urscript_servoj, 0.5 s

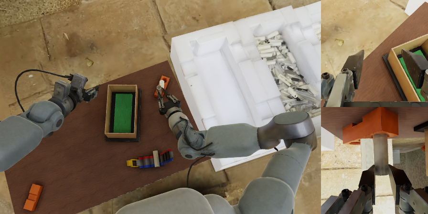R joints -19 45 -70 99 -116 -22 -55, 536 -137 243, 93 12 -36, -13 99 0, 19. L joints 134 48 -68 -97 -104 4 -4, 596 114 352, 54 -46 -71, -65 -76 1, 52. Camera 98 -5 1447, 29 -9 -95, -29 -96 0
servoj([-0.3269, 0.7917, -1.2224, 1.7329, -2.0173, -0.3847, -0.9630]) # right
rq_move(208) # right
servoj([2.3467, 0.8343, -1.1790, -1.6976, -1.8140, 0.0692, -0.0634]) # left
rq_move(124) # left

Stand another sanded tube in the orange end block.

servoj([-0.3340, 0.7964, -1.2226, 1.7229, -2.0208, -0.3887, -0.9602]) # right
rq_move(170) # right
rq_move(125) # left
